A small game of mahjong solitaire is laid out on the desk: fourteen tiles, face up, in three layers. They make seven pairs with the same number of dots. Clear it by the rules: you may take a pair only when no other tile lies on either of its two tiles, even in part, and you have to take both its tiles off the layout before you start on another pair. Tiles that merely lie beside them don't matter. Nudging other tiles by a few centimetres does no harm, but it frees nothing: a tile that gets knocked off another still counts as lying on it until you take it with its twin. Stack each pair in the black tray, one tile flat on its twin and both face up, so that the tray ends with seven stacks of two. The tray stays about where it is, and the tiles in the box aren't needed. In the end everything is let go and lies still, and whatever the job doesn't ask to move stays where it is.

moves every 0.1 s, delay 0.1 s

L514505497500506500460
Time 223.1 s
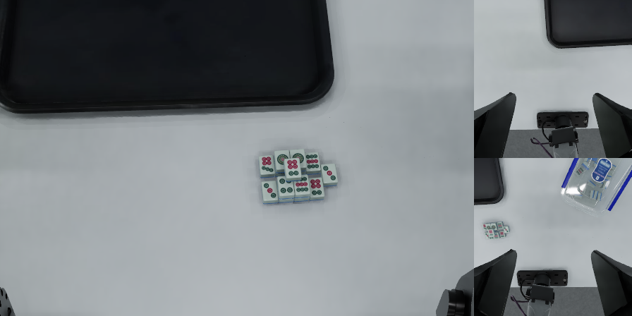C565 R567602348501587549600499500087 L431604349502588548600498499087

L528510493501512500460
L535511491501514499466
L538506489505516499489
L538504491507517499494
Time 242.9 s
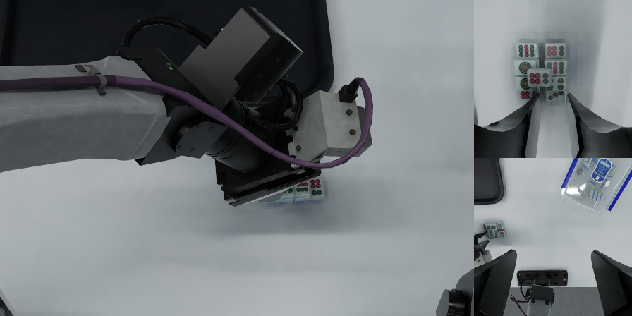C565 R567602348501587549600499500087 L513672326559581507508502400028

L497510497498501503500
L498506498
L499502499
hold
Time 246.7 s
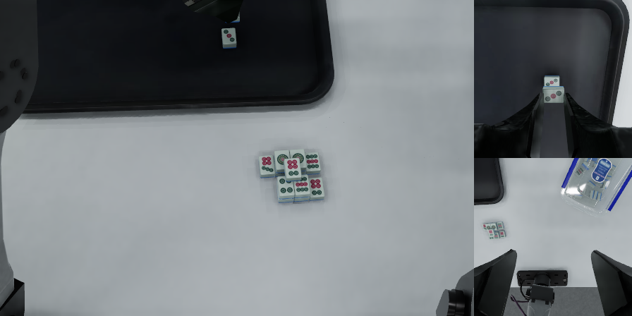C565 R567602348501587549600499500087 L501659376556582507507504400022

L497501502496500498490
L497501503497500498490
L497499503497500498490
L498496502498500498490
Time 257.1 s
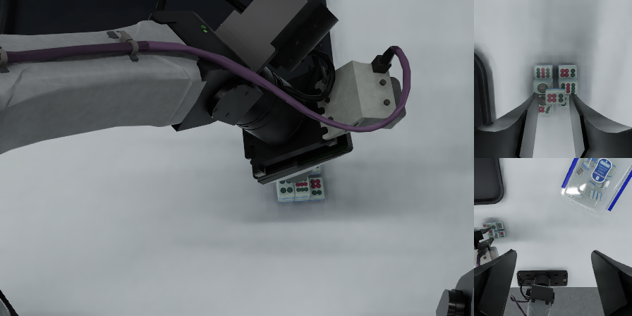C565 R567602348501587549600499500087 L519668330558582505508501400034

L499505499
L499502499
hold
hold
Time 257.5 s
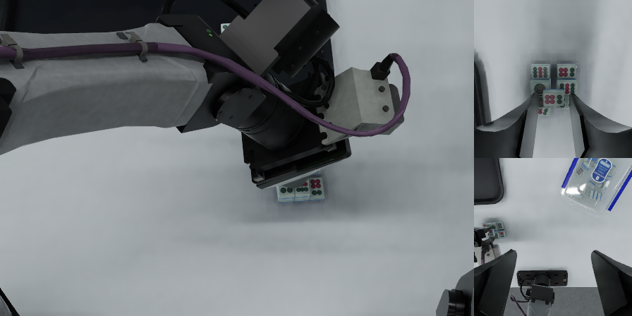C565 R567602348501587549600499500087 L519670330557582505508500400034

hold
L500499500500500500478
L500499500500500500478
L500499500500500500486
L500499500500500500491
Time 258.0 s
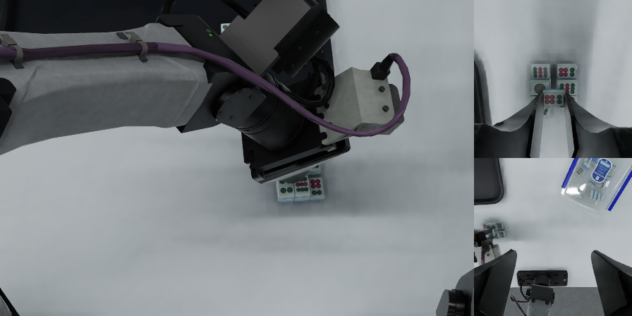C565 R567602348501587549600499500087 L519670330557582505508500400022

L500499500500500500491
L500499500500500500491
L500494500
L500490500
L498483508
L497476517
L496474531
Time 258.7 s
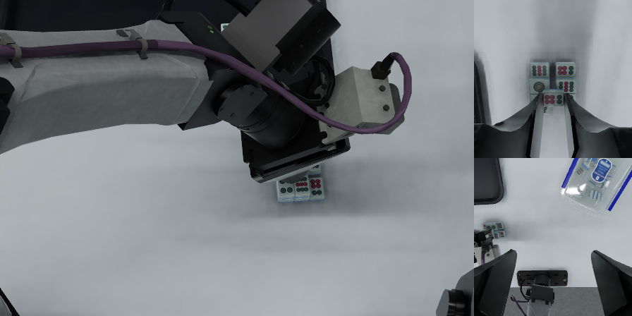C565 R567602348501587549600499500087 L519667331556583505507500400022

L492479539
L489487540
L488497537497503501490
L488500536496504501490
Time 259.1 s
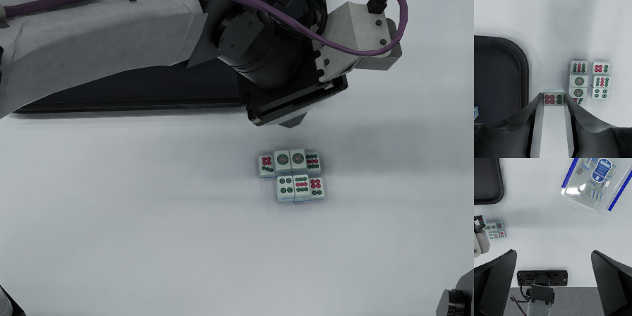C565 R567602348501587549600499500087 L517661346556582509511504401022

L489499537496504500490
L493499524497504499490
L493500524497504499490
L493502526496504499490
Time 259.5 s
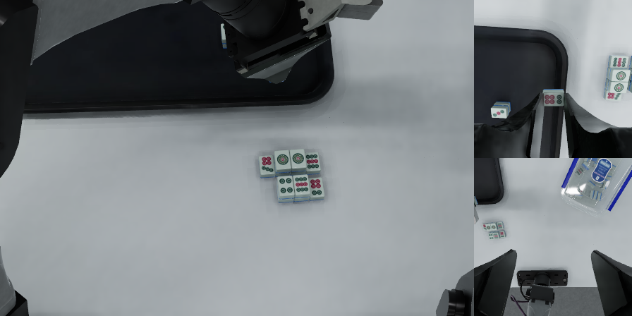C565 R567602348501587549600499500087 L514661357556583508510504401022

L493504536496503498490
L492504528497502498490
L491508524497502499490
L494509522496503499490
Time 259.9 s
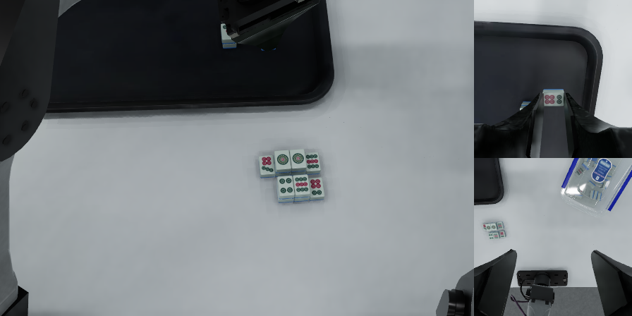C565 R567602348501587549600499500087 L511662369555583509510504401022

L495510526496503498490
L494508519496502498490
L494512509496501498490
L497513503497502498490
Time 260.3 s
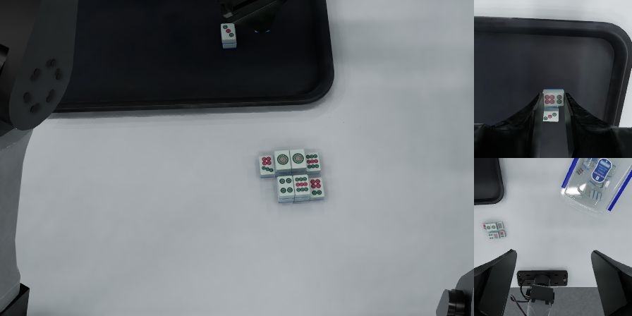C565 R567602348501587549600499500087 L510665377555583508509503400022

L500515502497502498490
L499517503497502498490
L499514503497501498490
L500512504498501497490
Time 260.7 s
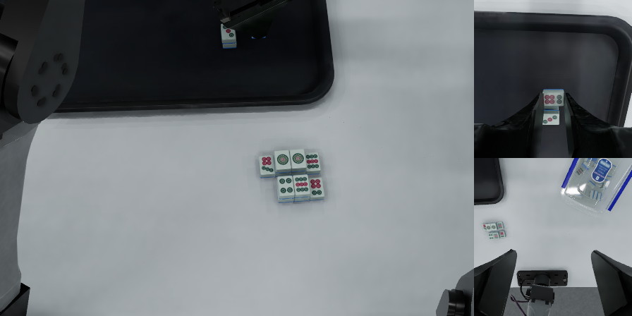C565 R567602348501587549600499500087 L510669376554584505508501400022

L500510504499500496490
L501511504499500496490
L500514503499500497490
L499516500498500497490
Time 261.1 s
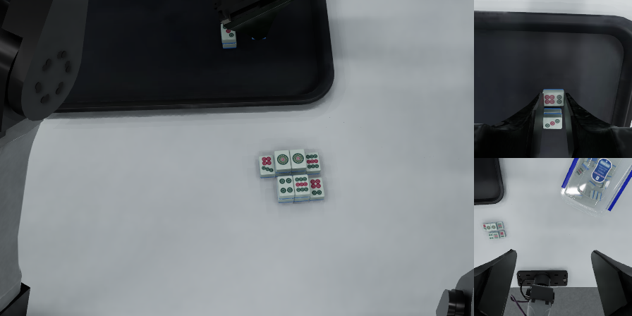C565 R567602348501587549600499500087 L511670377555583507508503400022

L499515499497500498490
L499513499497500498490
L499510500497500497490
L499508501498500497490
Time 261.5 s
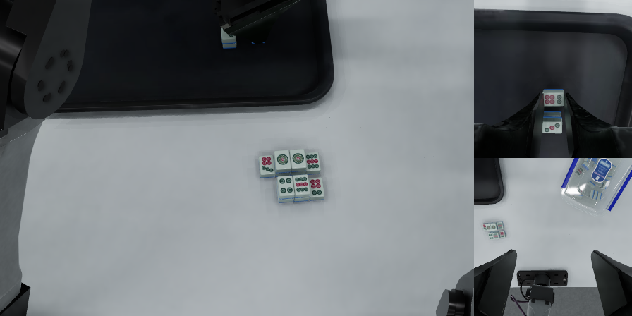C565 R567602348501587549600499500087 L510672377555583506508502400022

L499508500498500497490
L499508500498500497490
L498507499497500498490
L499505499
